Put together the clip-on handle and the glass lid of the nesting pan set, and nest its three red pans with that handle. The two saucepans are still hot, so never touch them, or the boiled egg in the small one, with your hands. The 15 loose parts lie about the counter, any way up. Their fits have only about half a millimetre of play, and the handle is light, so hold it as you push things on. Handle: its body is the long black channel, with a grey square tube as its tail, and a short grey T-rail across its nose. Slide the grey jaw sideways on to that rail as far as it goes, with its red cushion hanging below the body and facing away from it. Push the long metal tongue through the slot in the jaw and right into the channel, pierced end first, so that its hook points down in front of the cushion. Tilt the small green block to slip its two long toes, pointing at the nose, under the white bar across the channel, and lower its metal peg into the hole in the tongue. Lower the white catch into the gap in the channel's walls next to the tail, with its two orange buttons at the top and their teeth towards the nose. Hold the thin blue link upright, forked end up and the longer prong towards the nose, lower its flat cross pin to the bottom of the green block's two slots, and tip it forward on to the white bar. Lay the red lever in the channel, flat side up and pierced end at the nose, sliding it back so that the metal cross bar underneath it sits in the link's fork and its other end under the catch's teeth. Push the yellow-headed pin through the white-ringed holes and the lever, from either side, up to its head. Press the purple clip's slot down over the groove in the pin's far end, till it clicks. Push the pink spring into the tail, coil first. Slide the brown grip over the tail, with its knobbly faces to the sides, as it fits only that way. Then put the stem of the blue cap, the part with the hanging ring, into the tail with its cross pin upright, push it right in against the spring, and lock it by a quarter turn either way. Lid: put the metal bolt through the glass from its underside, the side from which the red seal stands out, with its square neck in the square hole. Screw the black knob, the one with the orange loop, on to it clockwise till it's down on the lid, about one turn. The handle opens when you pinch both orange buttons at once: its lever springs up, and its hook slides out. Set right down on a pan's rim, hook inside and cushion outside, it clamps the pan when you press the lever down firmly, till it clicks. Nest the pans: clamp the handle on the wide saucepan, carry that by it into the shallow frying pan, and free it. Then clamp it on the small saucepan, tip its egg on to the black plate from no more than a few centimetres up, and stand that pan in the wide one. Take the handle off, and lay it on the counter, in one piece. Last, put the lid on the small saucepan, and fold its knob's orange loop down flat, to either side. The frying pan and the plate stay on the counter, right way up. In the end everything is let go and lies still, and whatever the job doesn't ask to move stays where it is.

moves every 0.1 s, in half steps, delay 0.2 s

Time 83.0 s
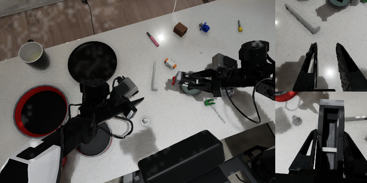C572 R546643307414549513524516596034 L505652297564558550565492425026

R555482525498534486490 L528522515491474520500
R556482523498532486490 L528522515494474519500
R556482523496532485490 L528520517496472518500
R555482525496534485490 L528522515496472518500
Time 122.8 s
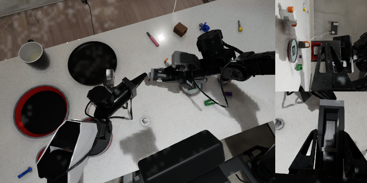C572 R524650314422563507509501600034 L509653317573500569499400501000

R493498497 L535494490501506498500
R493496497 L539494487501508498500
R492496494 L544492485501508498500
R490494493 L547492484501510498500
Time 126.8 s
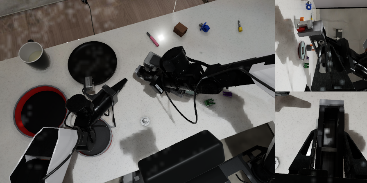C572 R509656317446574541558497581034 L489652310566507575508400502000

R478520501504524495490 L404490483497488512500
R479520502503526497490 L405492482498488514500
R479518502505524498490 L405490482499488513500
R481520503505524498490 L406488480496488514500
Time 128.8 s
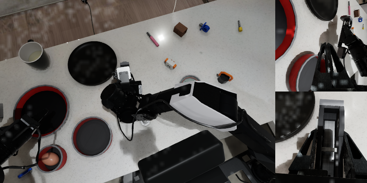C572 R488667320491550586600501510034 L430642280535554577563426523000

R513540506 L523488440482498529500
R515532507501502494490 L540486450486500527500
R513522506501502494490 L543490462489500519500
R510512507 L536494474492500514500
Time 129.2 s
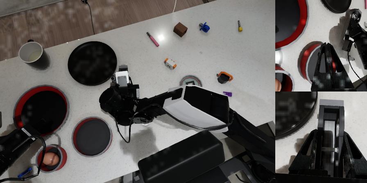C572 R488672320491549586600501510034 L434641272524567570575442530000

R511510505 L530496483493500510500
R511512505 L525498487494498508500
R510510507 L520498489497498507500
R510510507 L514498489498498505500
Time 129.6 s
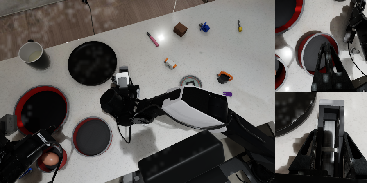C572 R488673320491549587600501510034 L441641268520572566580449532000

R510510507 L507498490498496505500
R511508505 L506500492498496505500
R511510505 L506500492498496504500
R511510505 L506500492497496503500
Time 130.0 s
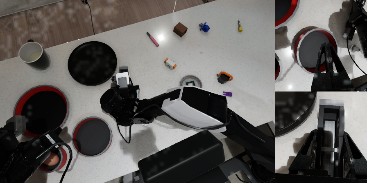C572 R488673320491549587600501510034 L445641267518574565582452532000

R509508504 L501498494498496505500
R507506503 L495498496
R507506503 L490498498
R505506502 L488498497
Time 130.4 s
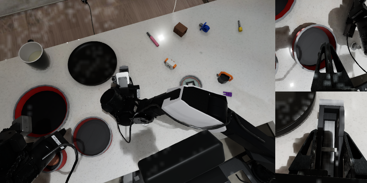C572 R488673320491549587600501509034 L448641266518575564583454532000

R504504502 L488498497
R504504502 L490498498
R504504502 L494500499
R504504502 L494502499
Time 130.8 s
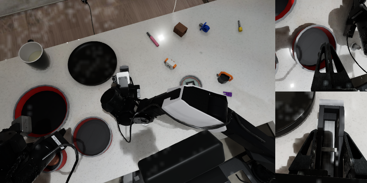C572 R488673320492549587600501509034 L447640266517575564583454532000

R502504501
hold
hold
R502502501500500500523
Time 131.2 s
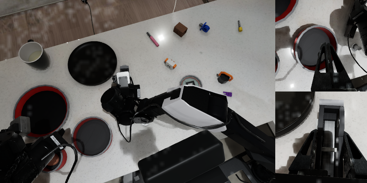C572 R488673321492549587600501509034 L447640266516575564583454533000

R500502500500500500523
R500502500500500500519
R492492494
R492488494
R493490497
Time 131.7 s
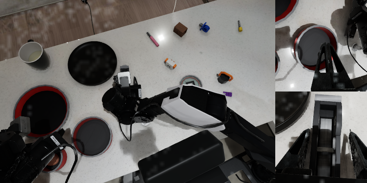C572 R490675321494550587600498508055 L447641266516575564583454533000

R495492498
R496494498
R497496497
R497492492
R498488486
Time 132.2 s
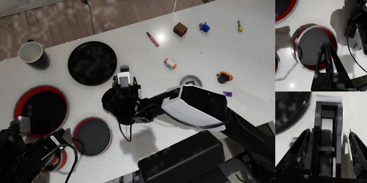C572 R489675321493549587600499509055 L447640266516575564583454533000

R500482476
R501478468
R502480470
R503486475
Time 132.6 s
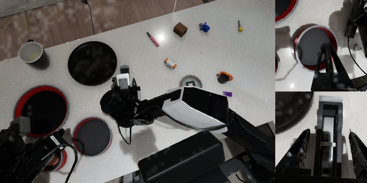C572 R489671317493549587600500509055 L447640266516575564583454533000

R504492482
R504494486
R504494486
R504494486
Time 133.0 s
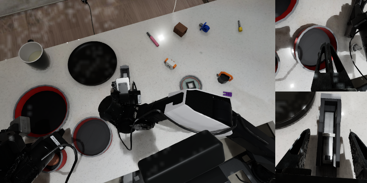C572 R489669313492549587600500509055 L447640266516575564583454533000

R502494486
R502496490
R502500496
hold
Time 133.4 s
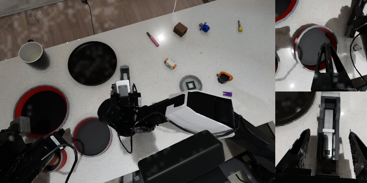C572 R489668311492549587600500509055 L447640266516575564583454533000

hold
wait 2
R526494516494498499480
R549486533490496498480
R563474550487498499488
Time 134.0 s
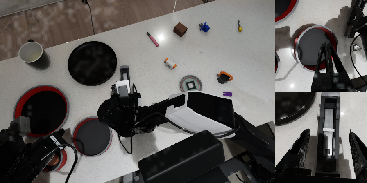C572 R490668310492551586599499510048 L447640266516575564583454533000

R544476539493500501500
R546478529494498499500
R557484524490494498500
R570482529488496497500
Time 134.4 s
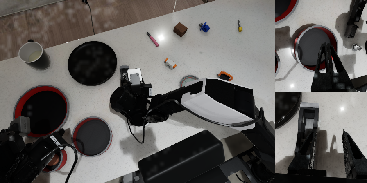C572 R499664316490556582599500512036 L447640266516575564583454533000

R576474530488498501500
R576474521487496501500
R579478516487496499500
R578480511488498501500
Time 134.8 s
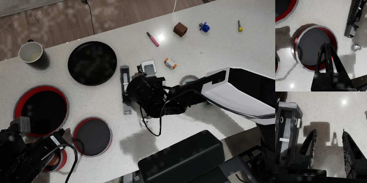C572 R512662320487564576599500517036 L447640266516575564583454533000

R580484503488498501500
R579484500488496501500
R579484496488496501500
R579486490488498501500
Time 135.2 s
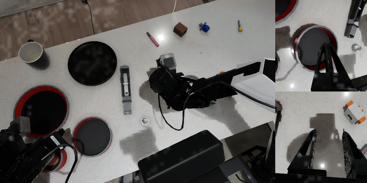C572 R528659320485571568598502520036 L447640266516575564583454533000

R576488486488498501500
R575492479490496502500
R577494475490496502500
R574496472489498504500
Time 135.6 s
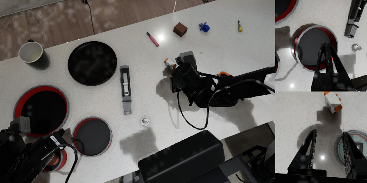C572 R540658317483576563597504522036 L447640266516575564583454533000

R570496470489498504500
R569498463489498504500
R567500462491498505500
R565504459491498505500
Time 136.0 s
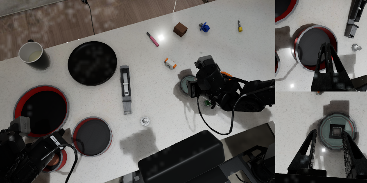C572 R553658310479580556597509524036 L447640266516575564583454533000

R562506455491498505500
R558506454491498505500
R553506456491498505500
R545506459493498506500
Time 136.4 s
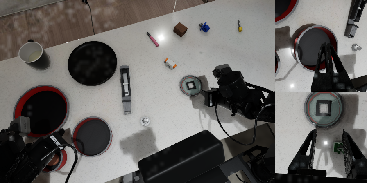C572 R565660301476584549596513525036 L447640266516575564583454533000

R536506464496498505500
R530506472497498503500
R523506478
R515502487499500502500
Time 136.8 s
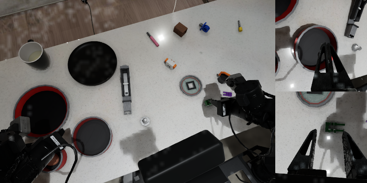C572 R572662293472585545595517526036 L447640266516575564583454533000

R503508497
R498510505
R497516507
R498518505
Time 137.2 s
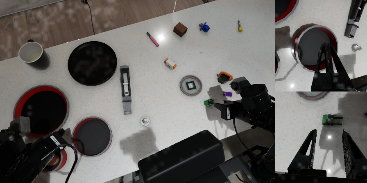C572 R573663292471585545595518526036 L447640266516575564583454533000

R498518505
R499518506
R500512504
R502506501
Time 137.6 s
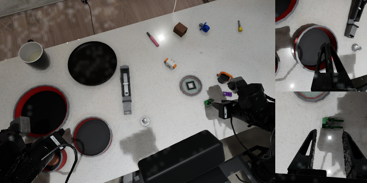C572 R572665294471585545595518526036 L447640266516575564583454533000

hold
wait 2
R494516508498500499500
R491532516
R492538514
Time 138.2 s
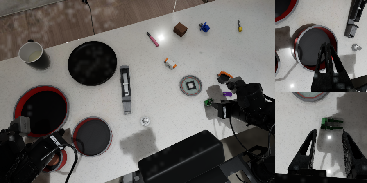C572 R571667295471584545595519526036 L447640266516575564583454533000

R496536509
R496528509
R496524509
R498516504
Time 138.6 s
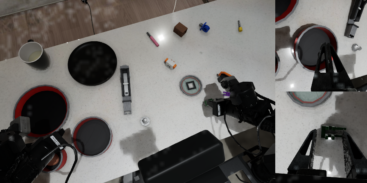C572 R570673298472585545595518526036 L447640266516575564583454533000

R500508500
R500502500498500499465
R500500500500500500465
R500500500500500500479
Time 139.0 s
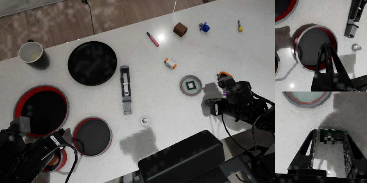C572 R570674298472585544595518525022 L447640266516575564583454533000

R499500502500500500488
R499500502500500500488
R499500502500500500488
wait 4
R500486500
R497470501502500501490
R497458503
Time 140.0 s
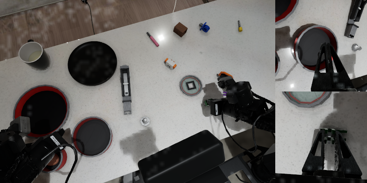C572 R570674297473586542595517525014 L447640266516575564583454533000

R492452507505500504490
R493468506
R494482504
R497492501
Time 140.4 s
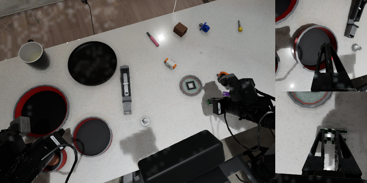C572 R570668298472586543595518526014 L447640266516575564583454533000

R498496499
R497496501
R497496501
R497496501
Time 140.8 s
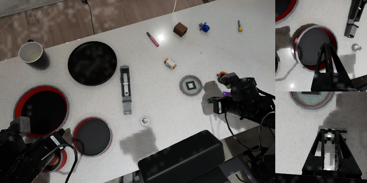C572 R570668298472586543595518526014 L447640266516575564583454533000

hold
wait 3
R472490503499486497490
R443480505498472495490
R453482507499478497490
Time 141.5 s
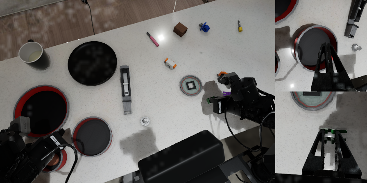C572 R569667297472586542594517528014 L447640266516575564583454533000

R450484504499476497490
R442484502496468494490
R452486505497478497490
R448488507498478499490
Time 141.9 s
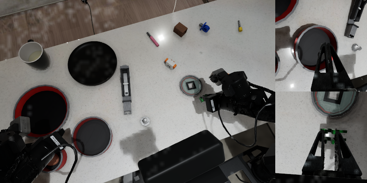C572 R558663299467587536588515545014 L447640266516575564583454533000

R440490502497468497490
R425488506499462497490
R422490507499464497490
R423494505497464497490
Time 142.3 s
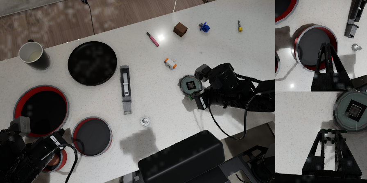C572 R545659301461588528576513563014 L447640266516575564583454533000

R423496505496462498490
R422498507498462499490
R424500508499464497490
R423502505500464500490
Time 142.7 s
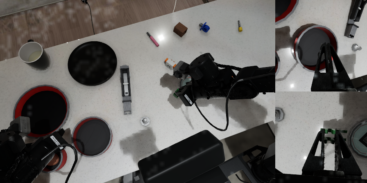C572 R533657302457588519560513579014 L447640266516575564583454533000

R423502505499464502490
R423504505500464500490
R422506507500464500490
R421510504499464502490
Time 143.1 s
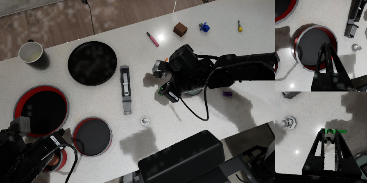C572 R516656303453588507536512592014 L447640266516575564583454533000

R423514505499464502490
R423518505499464502490
R430518506498468504490
R450518504499478502490
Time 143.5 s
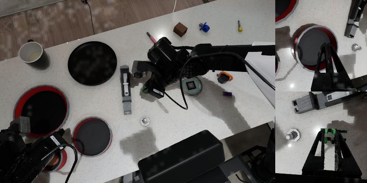C572 R504657305451587497515512598014 L447640266516575564583454533000

R462518502499482502490
R465516500499482502490
R466514502501484503490
R471516500499486502490
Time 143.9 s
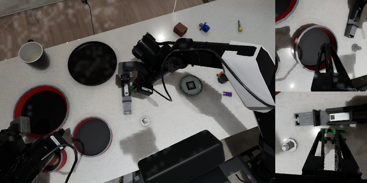C572 R495658306450586490501512599014 L447640266516575564583454533000

R477514498499488502490
R483510499499492502490
R489512500
R495516502
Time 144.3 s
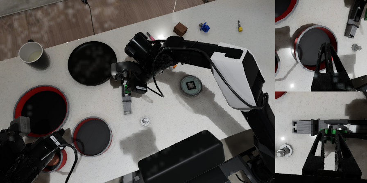C572 R491660306450586487494511599014 L447640266516575564583454533000

R497520503500496500490
R498520505
R498514504
R498508504
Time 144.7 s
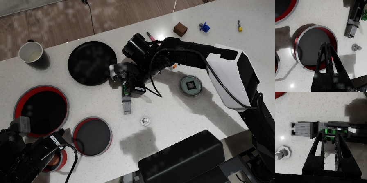C572 R490663306450586486492512599014 L447640266516575564583454533000

R500504504
R501504503
R501504503
R501504503
R501502503
hold
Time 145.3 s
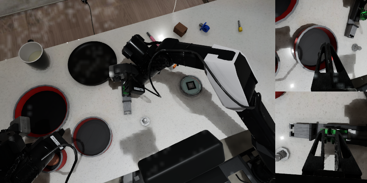C572 R489663306450585486492511599014 L447640266516575564583454533000

hold
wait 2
R503502499499498508490
R503504497499498517490
R510508498498498519490
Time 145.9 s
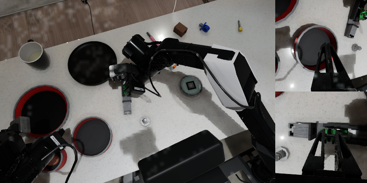C572 R488663306447584485491511599014 L447640266516575564583454533000

R510504498500498520490
R508500501501500512490
R507500499
hold
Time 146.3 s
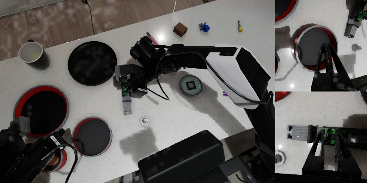C572 R490665306439577484488511599014 L447640266516575564583454533000

hold
hold
hold
R498500499
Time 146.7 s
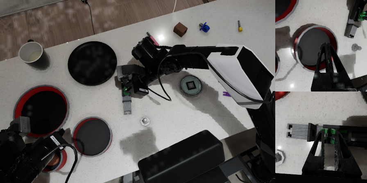C572 R490665306438577484488511599014 L447640266516575564583454533000

R496504498501498498490
R496506498
R497508501
R500510500
R502512501
R502510501
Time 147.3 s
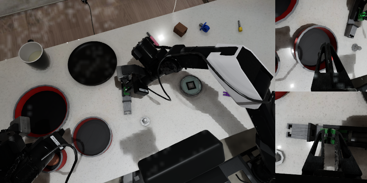C572 R490666306439577484488511599014 L447640266516575564583454533000

R502510501
R501506503499500497490
R503504503
R500504500500502491490
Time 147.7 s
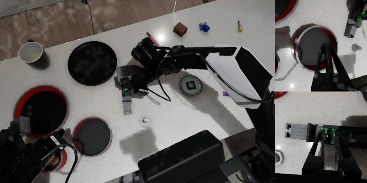C572 R490666306439577484487510599014 L447640266516575564583454533000

R498502499502504486490
R494502499501502483490
R492504494500500485490
R492504499500502485490
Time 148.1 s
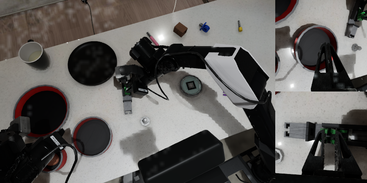C572 R490667306445582485489511599014 L447640266516575564583454533000

R495506498500502485490
R493506497500502491490
R493508497
R498514499
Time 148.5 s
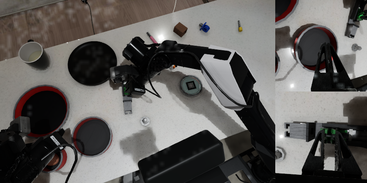C572 R489667307452586486492511599014 L447640266516575564583454533000

R499516502
R502514501
R500512500
R501506498
